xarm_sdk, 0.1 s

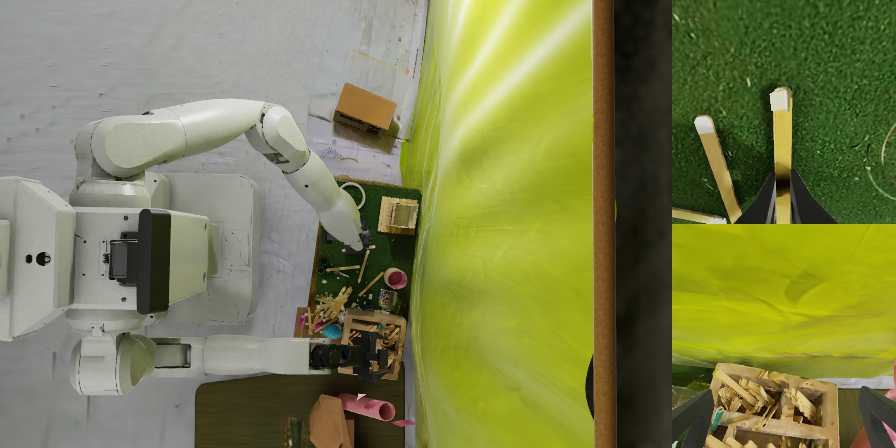R 605 -288 250, 80 -9 -59, 0 -99 15, 89. L 522 48 17, -1 -1 -100, -2 100 -1, 9. Base. Camera 444 46 1999, 1 2 -100, 100 2 1
right.set_servo_cartesian([605.0, -288.3, 249.7, 166.3, -52.3, 10.9])
right.set_gripper_position(840)
left.set_servo_cartesian([521.6, 48.3, 16.7, -179.7, -0.4, -178.8])
left.set_gripper_position(85)
base.move(0.0, 0.0, 0.0)

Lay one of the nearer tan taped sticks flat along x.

right.set_servo_cartesian([604.8, -288.2, 249.6, 166.3, -52.3, 11.0])
left.set_servo_cartesian([522.9, 48.6, 15.2, -179.7, 0.1, -178.6])
left.set_gripper_position(229)
base.move(-0.1, 0.0, 0.0)
